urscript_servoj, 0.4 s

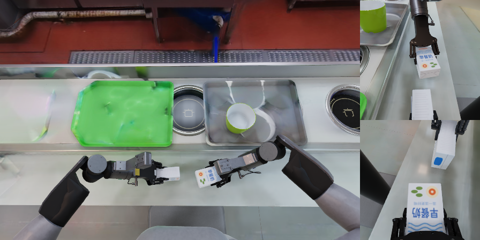R joints 32 66 -52 -113 25 13 64, 276 -99 71, -17 68 -71, 97 24 0, 59. L joints -2 62 23 -121 -28 24 -56, 284 83 96, 2 -79 -61, -100 -6 5, 34. Camera 140 9 949, 39 1 -92, -2 -100 -2
servoj([0.5602, 1.1555, -0.9133, -1.9646, 0.4364, 0.2186, 1.1195]) # right
rq_move(43) # right
servoj([-0.0422, 1.0889, 0.4009, -2.1164, -0.4882, 0.4209, -0.9838]) # left
rq_move(131) # left

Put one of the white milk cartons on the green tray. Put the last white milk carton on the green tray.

servoj([0.7786, 0.9352, -0.8735, -1.9886, 0.4870, 0.6284, 1.1314]) # right
rq_move(189) # right
servoj([-0.0922, 1.3131, 0.1162, -2.1733, -0.7478, 0.8048, -0.9978]) # left
rq_move(255) # left
